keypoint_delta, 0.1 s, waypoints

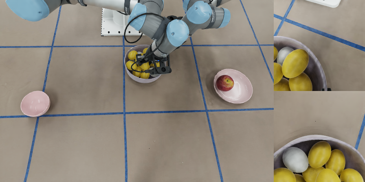R 70 708 474, -26 94 24, -95 -21 -23, 44. L 167 734 548, -26 96 10, 87 19 45, 6. Camera 802, 4 91 42, 100 -5 0

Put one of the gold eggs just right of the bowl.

R419469510479499469556514509 L500500500495499497506501503
